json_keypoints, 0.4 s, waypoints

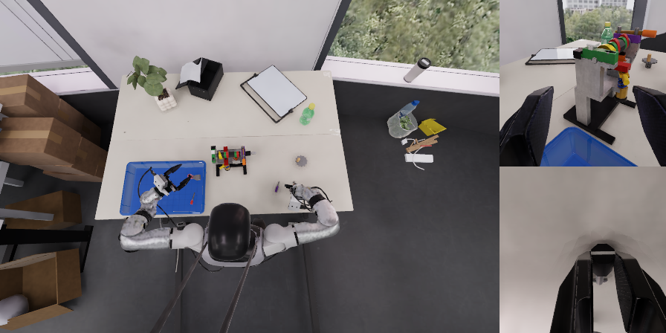R 235 -263 14, 26 -3 -96, 16 99 1, 15. L 257 216 198, 69 -73 -5, -73 -69 -1, 60. Camera 19 -43 1053, 30 0 -95, 3 -100 1
{"right": {"points": [203.2, -259.1, 130.3, 231.7, -280.2, 14.2, 237.5, -245.3, 14.7]}, "left": {"points": [174.3, 303.3, 204.0, 227.7, 188.8, 197.5, 285.6, 243.4, 198.5]}}

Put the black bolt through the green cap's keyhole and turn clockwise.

{"right": {"points": [202.7, -259.2, 139.6, 230.9, -273.8, 23.3, 234.5, -252.0, 23.6]}, "left": {"points": [174.4, 303.1, 204.3, 227.6, 188.5, 197.5, 285.8, 243.4, 198.7]}}
